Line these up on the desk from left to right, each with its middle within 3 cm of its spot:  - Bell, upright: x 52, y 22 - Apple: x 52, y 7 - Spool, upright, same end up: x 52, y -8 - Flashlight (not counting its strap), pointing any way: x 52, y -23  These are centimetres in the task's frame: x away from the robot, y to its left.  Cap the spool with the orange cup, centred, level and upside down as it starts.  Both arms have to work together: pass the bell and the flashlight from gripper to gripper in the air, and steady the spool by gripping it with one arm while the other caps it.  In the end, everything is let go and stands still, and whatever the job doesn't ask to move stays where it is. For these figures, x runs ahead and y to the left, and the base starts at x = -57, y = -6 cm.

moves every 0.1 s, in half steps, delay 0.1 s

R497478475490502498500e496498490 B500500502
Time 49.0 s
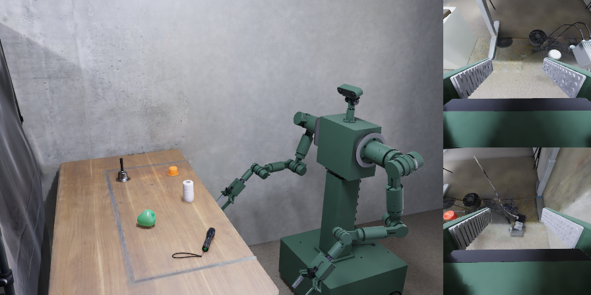C521 R488808804433568471465505594087e613758862 L582823620434570473464501593086e712761666 E500523

R492416408465508495500e480494464
R494330334437510491500e463486431
R514252281415506485500e452476405
R514344370450500490500e470482440
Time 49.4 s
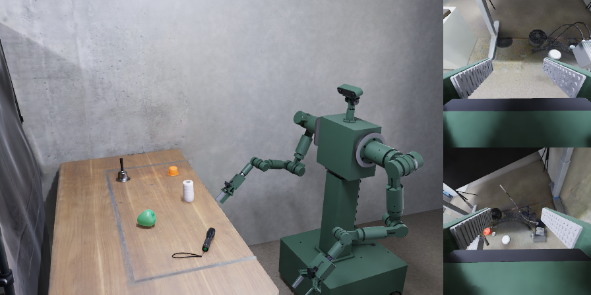C521 R488781777435559452472540587087e608756853 L582823620434570473464501593086e712761666 E500523

R537314368446494489500e470474436
R592194304415484476500e455454399
R562302385451486488500e472468437
R580312412458482487500e477464441
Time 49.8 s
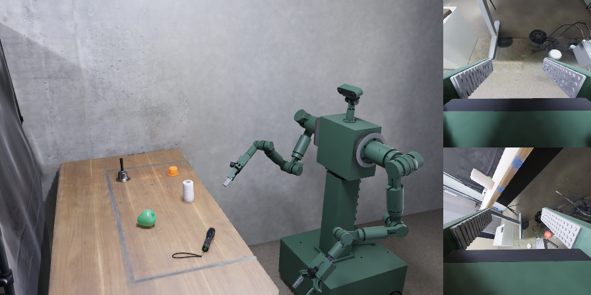C521 R500734743446536424475579556087e600749835 L583823620434570473463501593086e712761666 E500523

R640238387439470479500e473448419
R640266417450470486500e481452431
R591364462473480491500e488468460
R532450490492492499500e495488485
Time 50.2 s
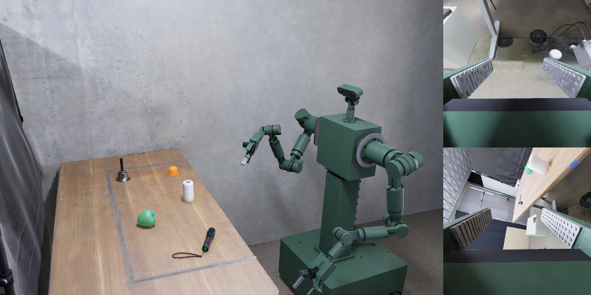C521 R525689725465512407478596520087e595741822 L583823620434570473463501593086e712761666 E500523

R503492499
hold
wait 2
L496498498e494500500
L484496496503494497500e477500499
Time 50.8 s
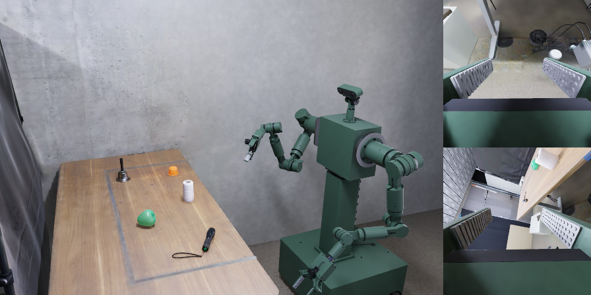C521 R528685724467510406478596518087e595739821 L583823619434570473463501593086e711761666 E500523

L471492492506488496500e451500497
L454482490509486495500e432496496
L444472490511480494500e410490493
L433454489511476494500e395482493
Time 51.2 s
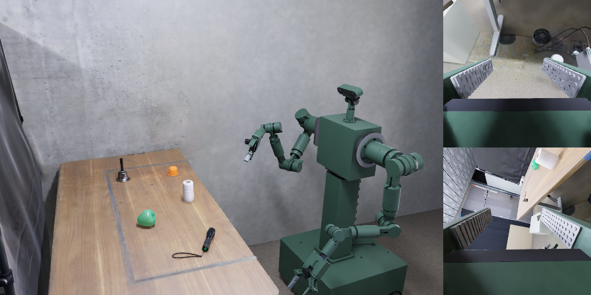C521 R528685724468510406478596518087e595739820 L576821617441575471454498589086e699760665 E500523

L428438492510474491500e382470492
L426418495509472493500e373456493
L428394496509470495500e372442495
L435376499508468492500e370426496
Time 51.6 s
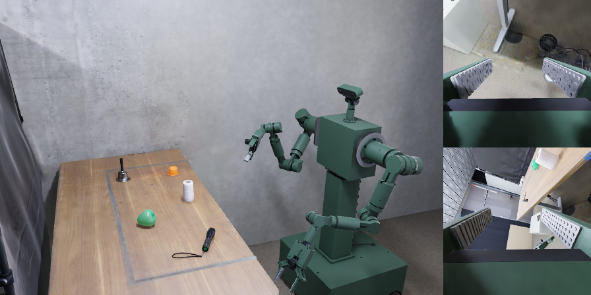C521 R528685724468510406478596518087e595739820 L562807616453581466435495576086e674752664 E500523

L446356506505466493500e374410500
L459338509500466496500e386400504
L474326511497466497500e399392508
L490320513496464498500e411386511
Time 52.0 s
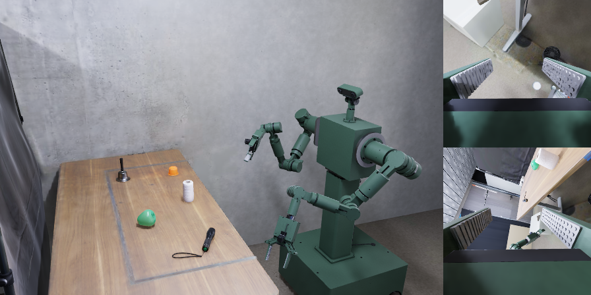C521 R528685724468510406478596518087e595739821 L553775617469585457417498555086e648733664 E500523

L506322516493466501500e427386515
L518328518490468502500e443392517
L528344520490468502500e456396518
L533362520490472502500e466410519
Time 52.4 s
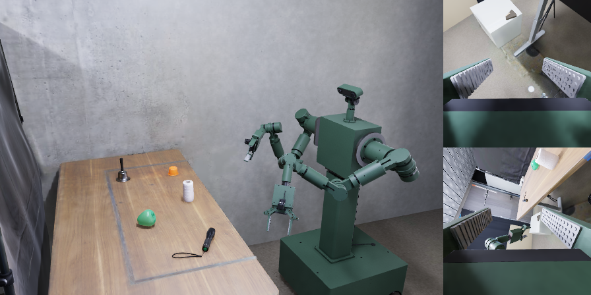C521 R528685724468510406478596518087e595739821 L557738621483582446405500531086e633710668 E500523

L532388517492478503500e478426517
L525418513494484504500e486448512
L514452508497492501500e492468508
L503482503e497488503
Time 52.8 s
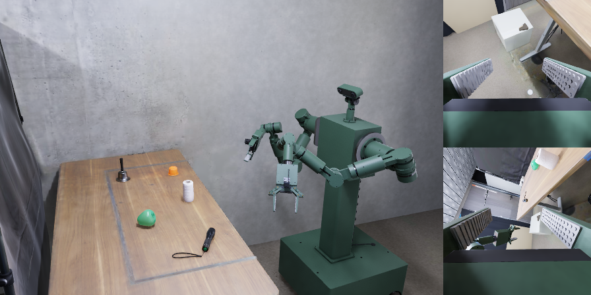C521 R528685724467510406478596518087e595739821 L563717624490579440401500516086e629696671 E500523

hold
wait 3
B505501500
B510502500
B515502499
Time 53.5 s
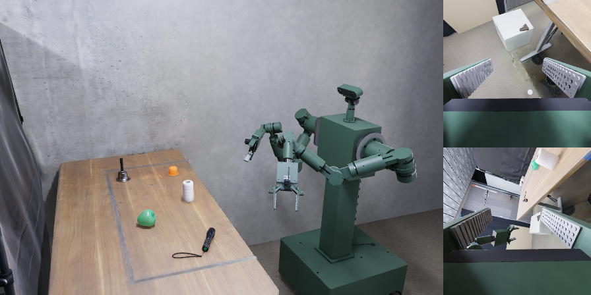C521 R527685724467510406478596518087e594739820 L563715624491579440401500515086e628694671 E500523

B518503499
B519503500
B519504499
B519504499
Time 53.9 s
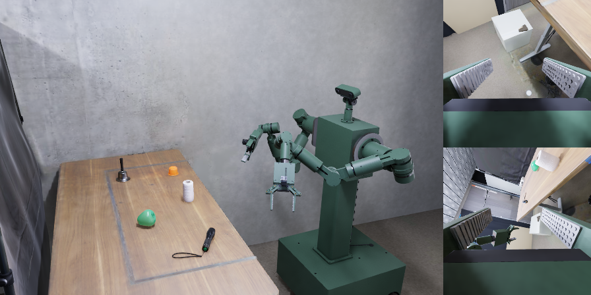C521 R523685722467510406478596518087e591739818 L559715622491579440401500515086e624694669 E500523

B519504499
B519504499
B519504499
B519504499
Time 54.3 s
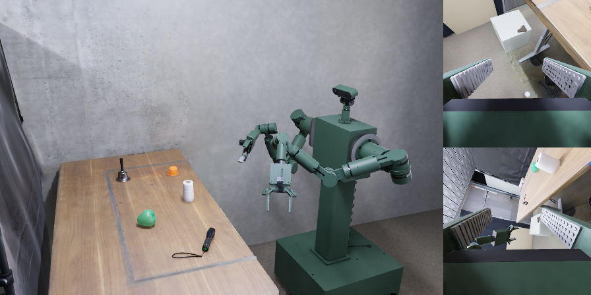C521 R519685719467510406478596518087e586739816 L555715620491579440401500516086e620694666 E500523

B519504499
B519503499
B519503499
B519503499
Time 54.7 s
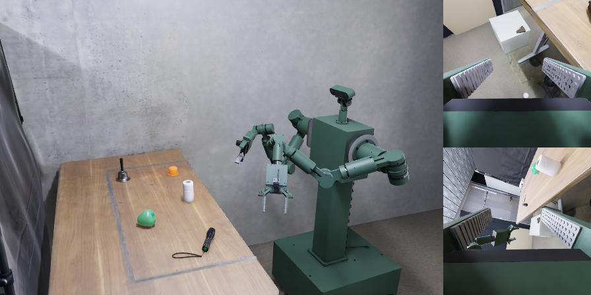C521 R515685717467510406478596518087e582739814 L550715618491579440401500516086e615694664 E500523

B519504499
B519504499
B519504499
B519504499
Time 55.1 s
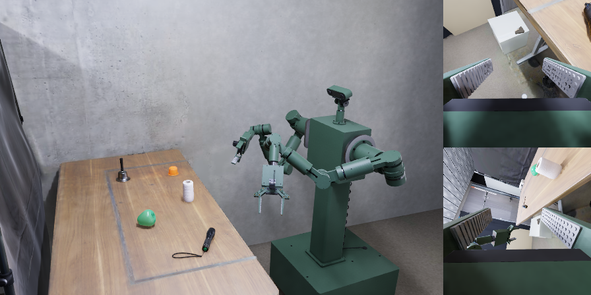C521 R510685715467510406478596518087e578739811 L546715615490579440401500516086e611694662 E500523

B519504499
B519504499
B519504499
B519504499
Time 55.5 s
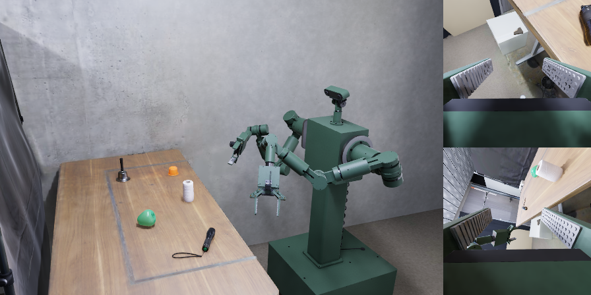C521 R506685712467510406478596518087e573739809 L541715613490579440401500516086e606694659 E500523

B519504499
B519504499
B519504499
B519504499
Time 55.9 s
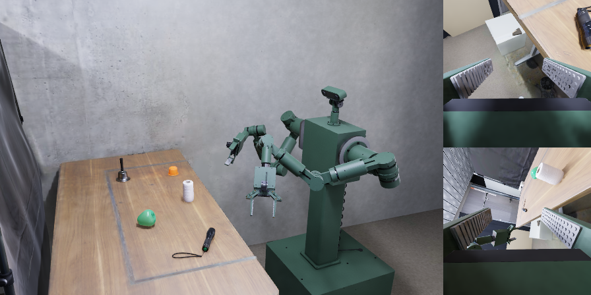C521 R501685710467510406478596518087e569739806 L536715610490579440401500516086e602694656 E500523

B519503499
B519503498
B519503499
B519504499
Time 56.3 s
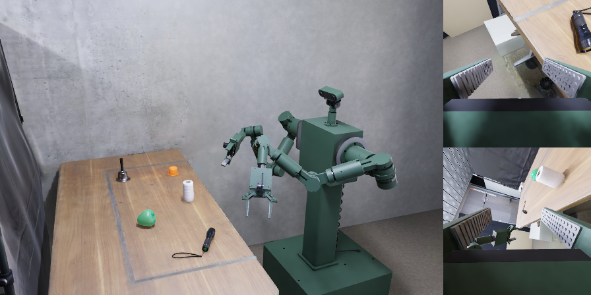C521 R497685708467510406478596518087e565739804 L532715608490579440401500516086e597694654 E500523

B519504499
B519504499
B519504499
B519504499
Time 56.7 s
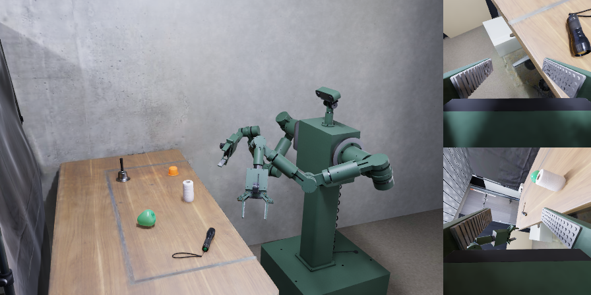C521 R492685705467510406478596518087e560739802 L527715606490579440401500516086e593694652 E500523

B519504499
B519504499
B519504499
B519504499
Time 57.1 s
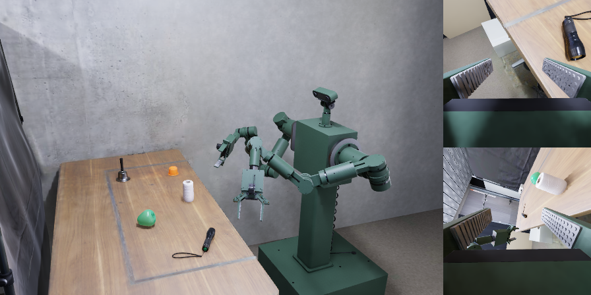C521 R488685703466510406478596518087e556739799 L522715603490579440401500516086e588694649 E500523

B519504499
B519504499
B520504498
B520504498
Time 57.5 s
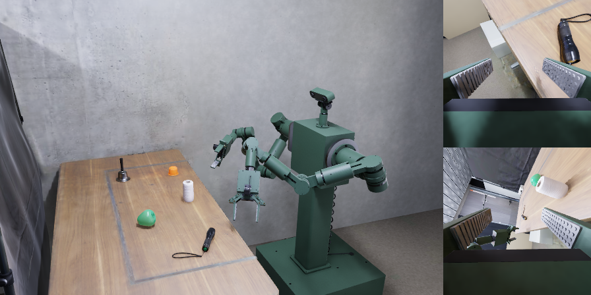C521 R483685701466510406478596518087e552739797 L518715601490579440401500517086e583694647 E500523

B519503499
B519503499
B519504499
B519504499
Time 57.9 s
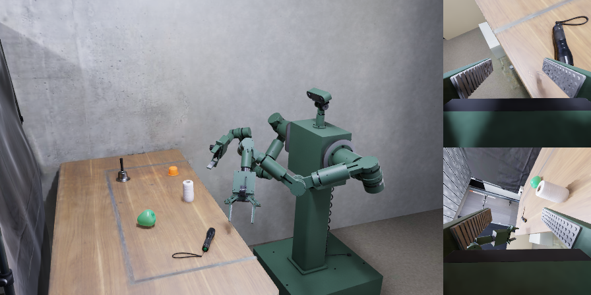C521 R479685699466510406478596518087e547739794 L513715599490579440401500517086e579694644 E500523

B519504499
B519504499
B519504499
B519504499
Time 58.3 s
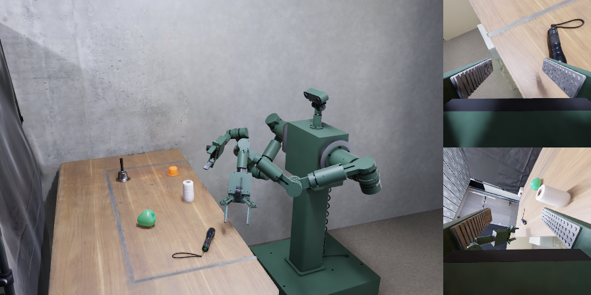C521 R474685696466510407478596518087e543739792 L508715596490579440401500517086e574694642 E500523

B519504499
B519504499
B519504499
B519504499
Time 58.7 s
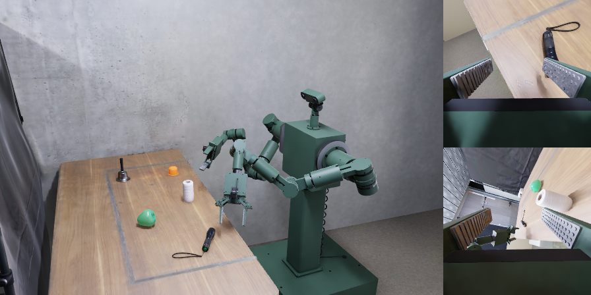C521 R470685694466510407478596518087e539739790 L504715594490579440401500517086e570694639 E500523

B519503499
B519503499
B519503499
B519504499
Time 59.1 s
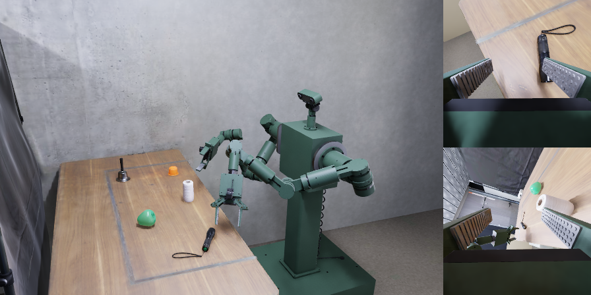C521 R465685692466510407478596518087e534739787 L499715592490579440401500517086e565694637 E500523

B519504499
B519504499
B519504499
B519504499
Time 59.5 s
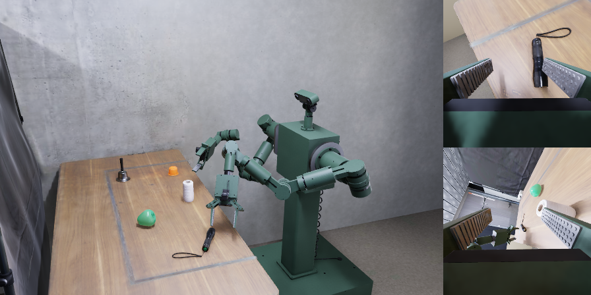C521 R461685689466510407478596518087e530739785 L494715589489579440402500517086e560694635 E500523

B519504499
B519504499
B519504499
B519504499
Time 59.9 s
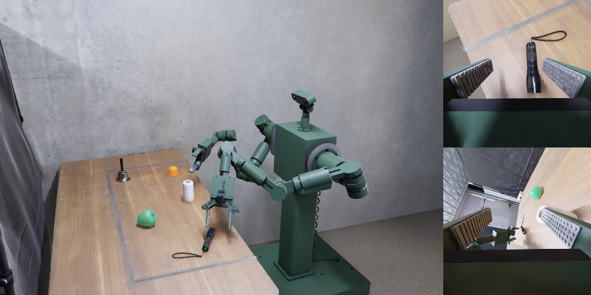C521 R456685687465510407478596518087e525739782 L490715587489579440402500518086e556694632 E500523

B519504498
B519504498
B519504499
B519504499
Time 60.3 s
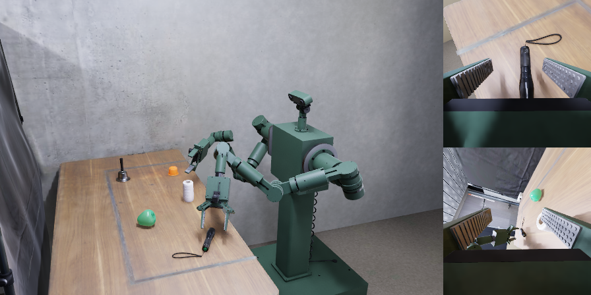C521 R452685685465510407479596518087e521739780 L485715585489579440402500518086e551694630 E500523

B519504499
B514503499
B509502499
B505501499
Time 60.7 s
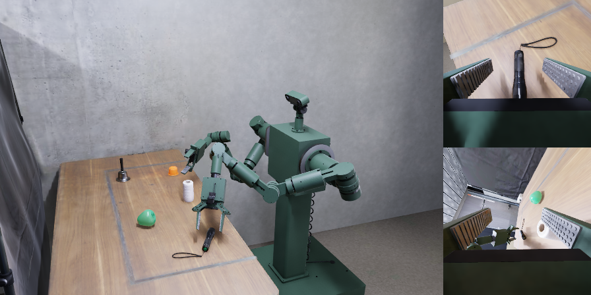C521 R448685683465510407479596518087e517739778 L481715583489579440402500518086e547694628 E500523

hold
hold
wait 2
L499512497498500499461
L498524493497500501461
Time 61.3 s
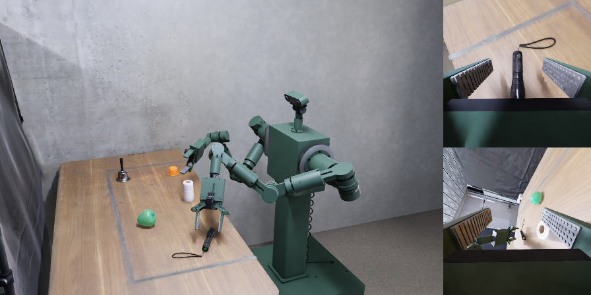C521 R447685683465510407479596519087e517739778 L480716582489579440402500518081e546694627 E500523

L500516496500500500470
L501516498500500500490
L498522495499500502506
L500518496
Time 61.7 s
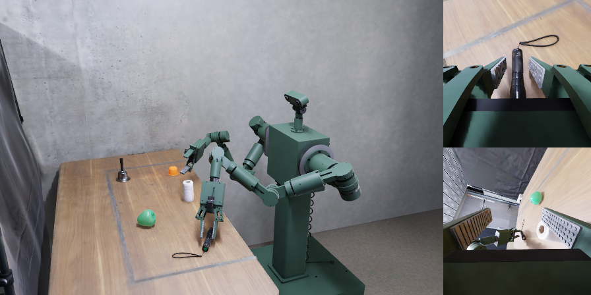C521 R447685683465510407479596519087e517739778 L480720581489578439402500518043e547698627 E500523

L501514492
L499516487
L497516486e503506482
L497514490e502504484
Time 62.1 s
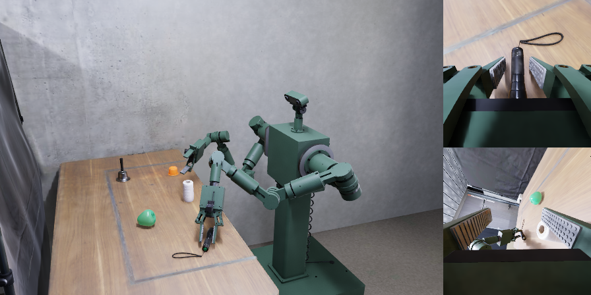C521 R447685683465510407479596519087e517739778 L479724579488578439402500518044e548701626 E500523

L499510491
L499510491
L500508494
L499506497
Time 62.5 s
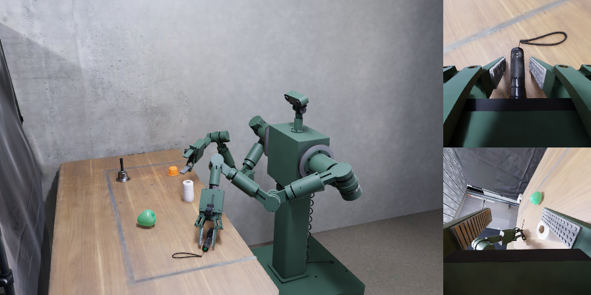C521 R447685683465510407479596519087e517739778 L479726577489578439402500518044e548702623 E500523

L499504497501500498467
L501502498500500500467
L500500500500500500477
L502502501501500498486
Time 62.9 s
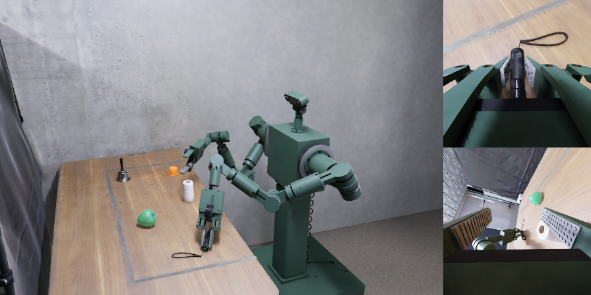C521 R447685683465510407479596519087e517739778 L479726577488578439402500518026e548702623 E500523

L502502501500500500486
L499502502500500500486
L500490500
L500478500
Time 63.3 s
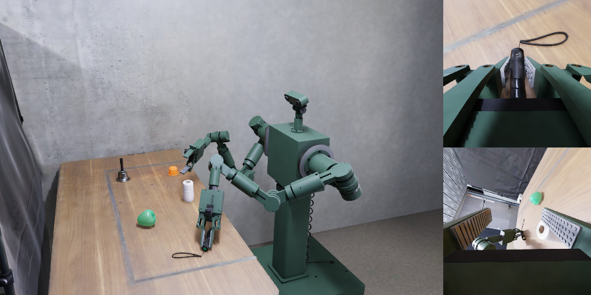C521 R447685683465510407479596519087e517739778 L479726577489578439402500518026e548702623 E500523

L500480500
L500480500
L500474500
L500480500
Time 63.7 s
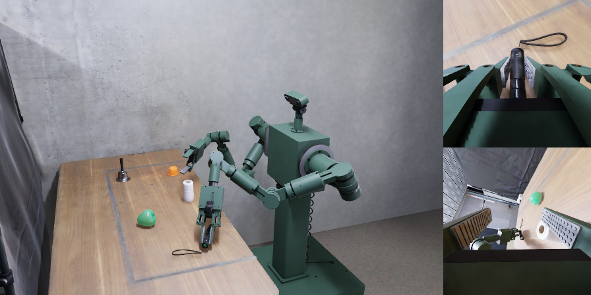C521 R447685683465510407479596519087e517739778 L479721577489578439402500518026e547699623 E500523

L500492500
hold
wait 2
L489498506500502506490e501504503
L457492524502504522490e502514507
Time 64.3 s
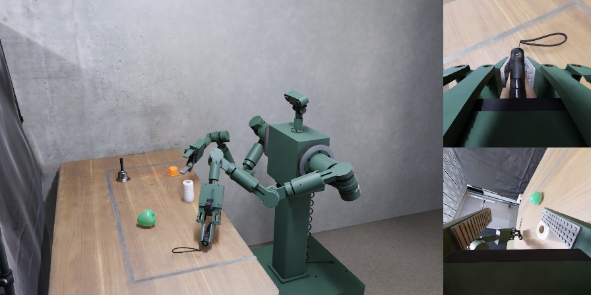C521 R447685683465510407479596519087e517739778 L478719577488578439402499518026e547698623 E500523

L423484550505508538490e506526513
L401468580507512554490e508538518
L392452609515516566490e513548522
L397434634525520569490e516552525
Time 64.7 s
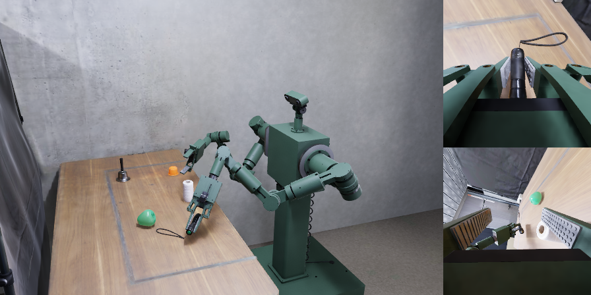C521 R447685683465510407479596519087e517739778 L460713591456571445410464524026e549704626 E500523

L416414652533522570490e518550526
L444400656538524568490e522550528
L472396646539522560490e522546528
L495404624537520548490e519536524
